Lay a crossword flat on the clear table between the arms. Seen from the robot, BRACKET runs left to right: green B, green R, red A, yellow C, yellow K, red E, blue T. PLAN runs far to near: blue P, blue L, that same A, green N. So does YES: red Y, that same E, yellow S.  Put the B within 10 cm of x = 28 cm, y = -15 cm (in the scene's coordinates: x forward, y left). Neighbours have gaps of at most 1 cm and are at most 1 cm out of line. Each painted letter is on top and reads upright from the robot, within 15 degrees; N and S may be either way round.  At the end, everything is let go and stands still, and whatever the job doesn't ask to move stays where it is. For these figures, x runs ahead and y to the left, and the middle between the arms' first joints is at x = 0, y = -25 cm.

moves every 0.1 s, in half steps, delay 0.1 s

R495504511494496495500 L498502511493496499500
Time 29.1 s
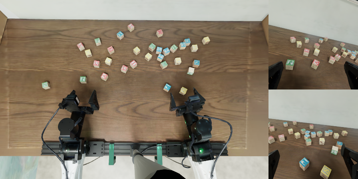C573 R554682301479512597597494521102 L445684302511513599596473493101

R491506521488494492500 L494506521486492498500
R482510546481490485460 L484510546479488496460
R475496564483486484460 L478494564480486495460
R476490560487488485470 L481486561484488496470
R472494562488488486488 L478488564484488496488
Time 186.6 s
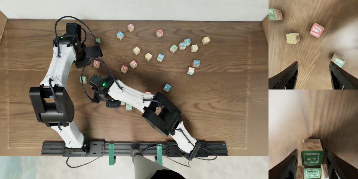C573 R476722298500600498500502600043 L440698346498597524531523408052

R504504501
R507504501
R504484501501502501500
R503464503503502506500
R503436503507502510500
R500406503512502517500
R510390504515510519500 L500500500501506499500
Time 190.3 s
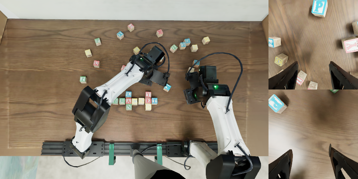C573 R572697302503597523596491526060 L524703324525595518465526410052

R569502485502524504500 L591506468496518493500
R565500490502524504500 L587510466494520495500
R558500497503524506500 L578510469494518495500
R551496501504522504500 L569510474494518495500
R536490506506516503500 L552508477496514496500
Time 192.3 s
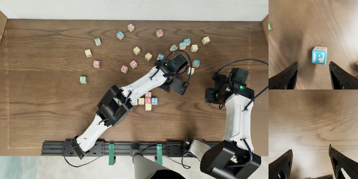C573 R594697299508597521599493492060 L547712318528596509450522416052

R497496503 L511502488497508497500
R497496503 L511502488497508497500
R497496503 L510502487497508497500
R497496503 L510504487497508497500
R497496503 L508504486497508497500
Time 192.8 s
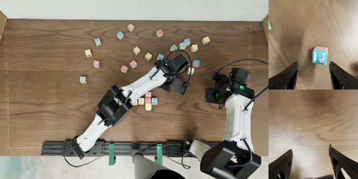C573 R594697299508597521599493491060 L547712318528596509450522416052

R497496503 L508504486497508497500
R499496501 L508504486497508497500
R499496501 L508504486499508499500
R500496500 L507504487499508499500
L507504487499506499500
L505504491499506499500
L504504490
L505504491
L504504490
L505504491
L504504490
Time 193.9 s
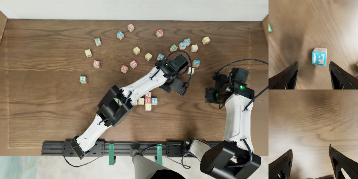C573 R594697299508597522599494491060 L548712318528595508449523417052

L505504491
L504504490
L504504490
L502506489497504500500
L501508487497504503500
L501520487496504504500
L501530490495504506500
L503542491495504506500
L503546494495504506500
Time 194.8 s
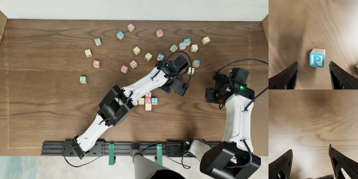C573 R594697299508597522599493491060 L547714317526596507448520417052

L506542497497504503500
L510540498
L510524498
L501518493
L500514492
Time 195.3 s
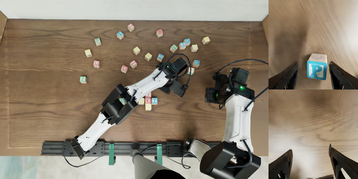C573 R594697300508597522599493491060 L548721318525597506448519417052

L500514492
L498514490497504503466
L498514490497504503466
L500514492497504503484
L500512492497504503487
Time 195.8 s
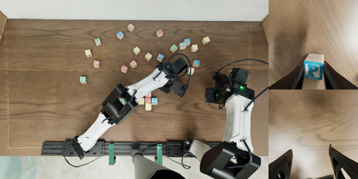C573 R594697300508597522599493491060 L548721318525597506448519417031

L500512492497504503487
L500512492497504503487
L501490493501504499490
L503466494504504496490
L503434494507504493490
L503400494511504486490
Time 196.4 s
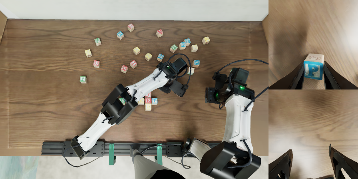C573 R594697300508597522599493491060 L548721317525597505448518417031

L501378496512494484490
L499368499512484481490
L483394495505468486490
L469424495500456492490
L455452496494448497490
